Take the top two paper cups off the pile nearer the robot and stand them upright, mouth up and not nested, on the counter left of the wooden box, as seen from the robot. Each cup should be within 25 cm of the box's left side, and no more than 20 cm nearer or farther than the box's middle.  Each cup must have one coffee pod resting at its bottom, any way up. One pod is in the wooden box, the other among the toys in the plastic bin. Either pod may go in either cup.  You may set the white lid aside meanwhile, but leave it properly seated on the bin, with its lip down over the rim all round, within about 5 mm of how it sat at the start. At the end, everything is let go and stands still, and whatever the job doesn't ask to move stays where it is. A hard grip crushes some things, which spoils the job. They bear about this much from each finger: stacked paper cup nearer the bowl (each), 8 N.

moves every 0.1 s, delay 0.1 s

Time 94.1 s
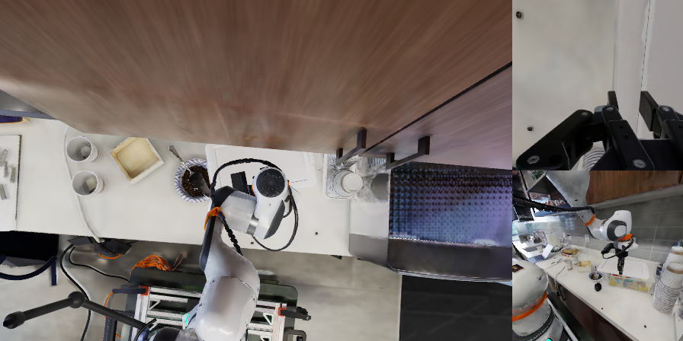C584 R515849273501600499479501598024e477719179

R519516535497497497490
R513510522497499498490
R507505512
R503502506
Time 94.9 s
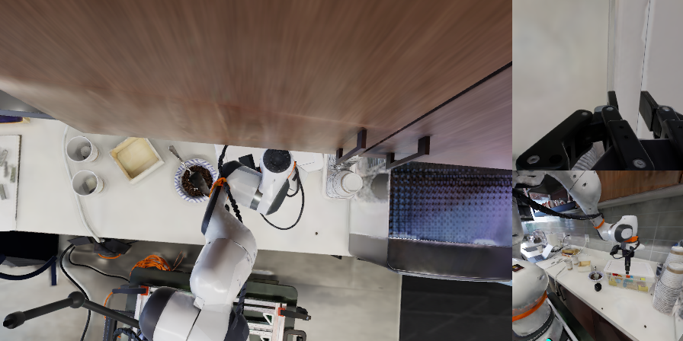C584 R521854284504600497476504597025e475724195

hold
hold
hold
hold
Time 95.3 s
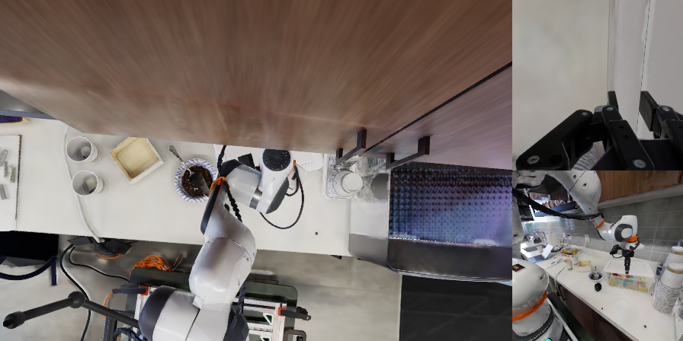C584 R521854284504600496476505597025e474724195

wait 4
R500502500
R501504500
R502508500
R503511500
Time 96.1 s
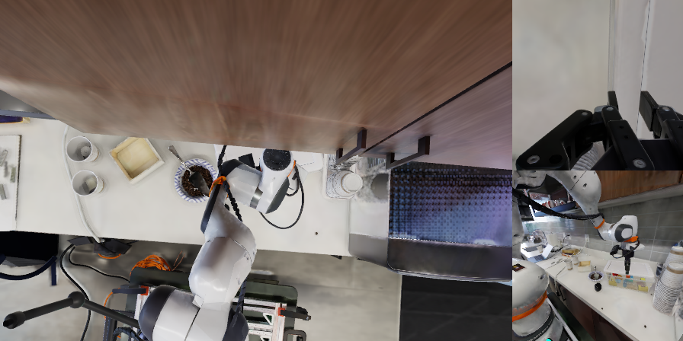C584 R521854283503600495476505597025e474724196

R504511500
R505510502
R506507502
R507505502
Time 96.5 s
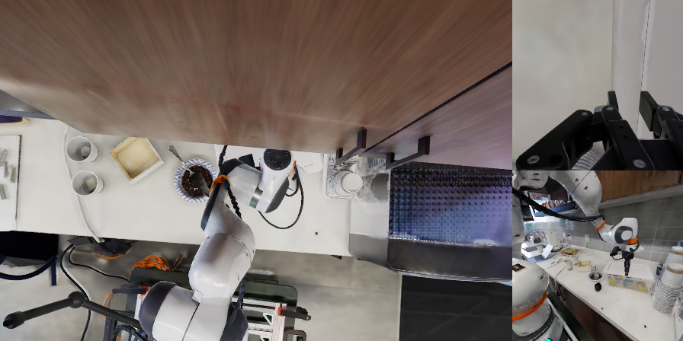C584 R521857283503600494477506597025e474725198

R508503500
R509503499
R509503499
R509503499
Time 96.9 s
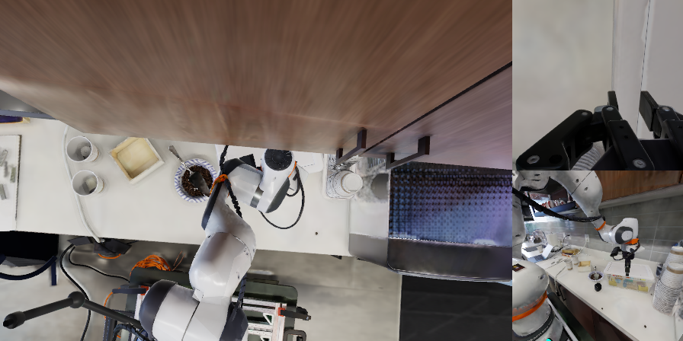C584 R521857283503600494477506597025e474725198

R508503499
R508503499
R507503499
R506503499
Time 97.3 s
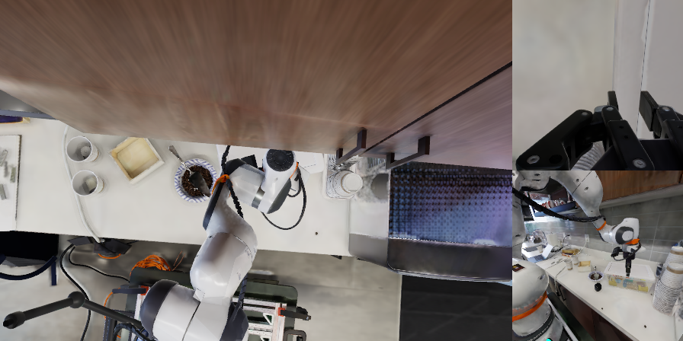C584 R523857282503600494476506597025e474725198

R505504500
R505505500503499500490
R504507500503499500490
R503508500503499501490
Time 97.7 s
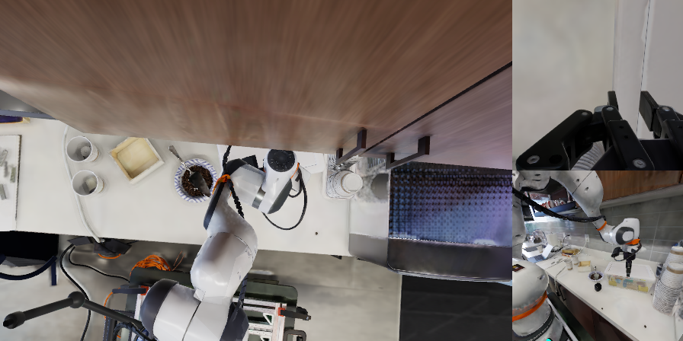C584 R524857282503600495476505597025e475725199

R500509500503499501490
R499509500503499501490
R499509500503499501490
R498508499503499501490
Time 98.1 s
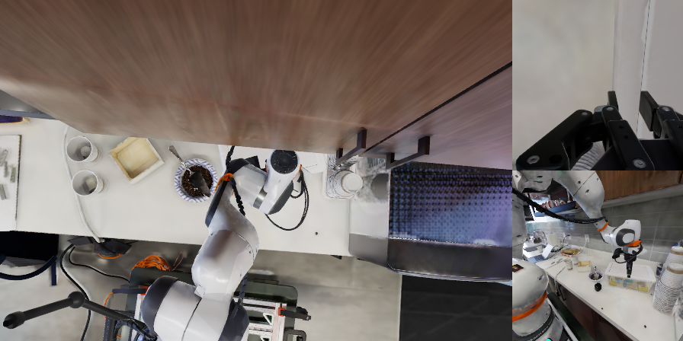C584 R524859283502600496476504597025e475726200

R498507499503499501490
R498506499503499501490
R498505499503499501490
R498504498
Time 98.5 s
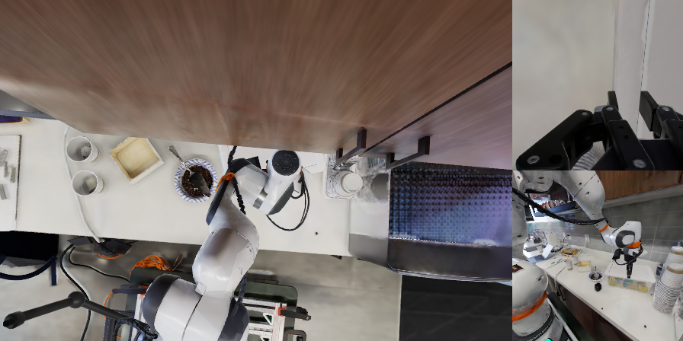C584 R524861283500600498476502597025e475726200

R498504498
R498504498
R498503498
R498503497
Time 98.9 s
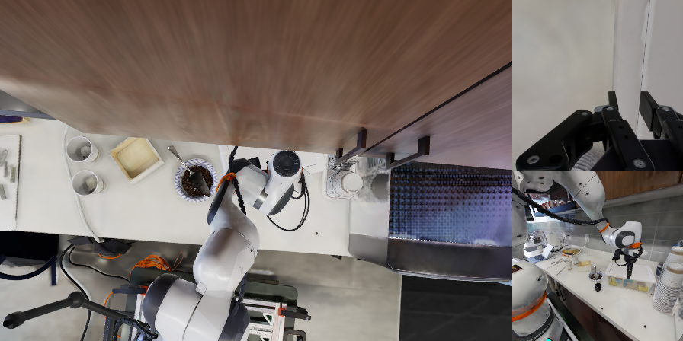C584 R524861283500600499476501597025e475726201

R498501497
R498500497
R498500497
R498500497
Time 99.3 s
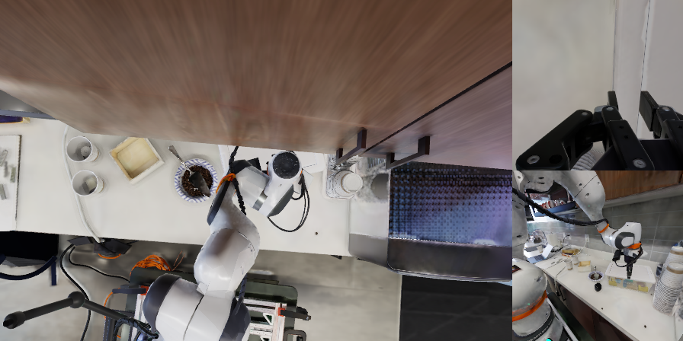C584 R524862283500600500476500597025e475726200

R498500497
R498500498
R499500498
R499500499
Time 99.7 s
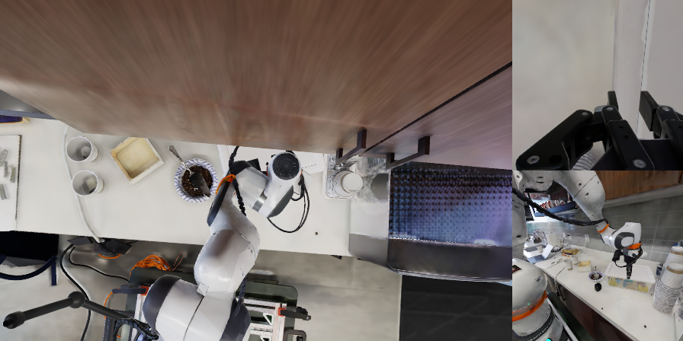C584 R524862283500600500475500597025e475726200

hold
hold
hold
R500500500500501500526
R500500500500500500526
